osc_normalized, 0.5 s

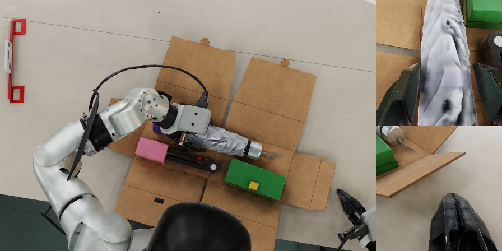R 229 -251 32, 63 70 -34, 75 -67 0, 0. L 255 48 31, 2 -75 -66, -100 -3 0, 54. Camera 77 26 922, 21 7 -98, 33 -95 0

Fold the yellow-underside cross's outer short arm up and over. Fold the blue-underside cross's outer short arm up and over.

[0.001, -0.001, 0.007, 0.000, 0.000, 0.000, 1.00, -0.012, 0.146, 0.215, -0.028, -0.026, 0.063, 0.77]
